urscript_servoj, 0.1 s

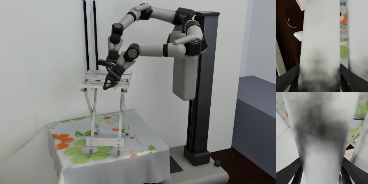R joints -107 10 -96 -67 12 -21 -71, 468 18 407, 9 -15 -98, 41 91 -10, 55. L joints -63 56 -54 -100 87 48 15, 547 193 390, 58 -20 -79, -38 -93 -5, 56. Camera 935 1688 919, -33 -88 -34, -94 35 0
servoj([-1.8688, 0.1703, -1.6695, -1.1759, 0.2019, -0.3675, -1.2429]) # right
rq_move(99) # right
servoj([-1.1067, 0.9814, -0.9359, -1.7369, 1.5164, 0.8310, 0.2558]) # left
rq_move(97) # left

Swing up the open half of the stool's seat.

servoj([-1.8719, 0.1851, -1.6874, -1.1937, 0.1972, -0.3610, -1.2332]) # right
rq_move(215) # right
servoj([-1.1102, 0.9700, -0.9330, -1.7363, 1.5268, 0.8347, 0.2132]) # left
rq_move(214) # left
